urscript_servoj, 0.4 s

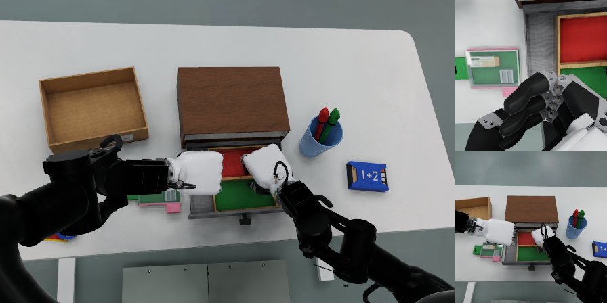R joints 31 2 38 88 -134 39 -43, 397 -2 34, -1 40 -92, 97 22 9, 19, tips -45 125 182, -48 167 202, -49 123 148, -68 130 138, -87 137 128. L joints -88 39 30 -89 126 23 -16, 361 125 104, 0 1 -100, 1 -100 -1, 0, tips 37 122 188, 39 159 197, 43 125 148, 65 130 140, 85 134 133. Camera 136 203 911, 34 -17 -92, -4 -99 17
servoj([0.5353, 0.0309, 0.6573, 1.5445, -2.3404, 0.6756, -0.7503]) # right
rq_move(205) # right
set_thumb([-0.045, 0.125, 0.182]) # right
set_index([-0.048, 0.167, 0.202]) # right
set_middle([-0.049, 0.123, 0.148]) # right
set_ring([-0.068, 0.130, 0.138]) # right
set_little([-0.087, 0.137, 0.128]) # right
servoj([-1.5303, 0.6763, 0.5240, -1.5585, 2.2035, 0.4029, -0.2790]) # left
rq_move(255) # left
set_thumb([0.037, 0.122, 0.188]) # left
set_index([0.039, 0.159, 0.197]) # left
set_middle([0.043, 0.125, 0.148]) # left
set_ring([0.065, 0.130, 0.140]) # left
set_little([0.085, 0.134, 0.133]) # left

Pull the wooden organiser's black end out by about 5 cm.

servoj([0.5398, 0.0360, 0.6607, 1.5419, -2.3396, 0.6807, -0.7510]) # right
rq_move(183) # right
set_index([-0.048, 0.168, 0.202]) # right
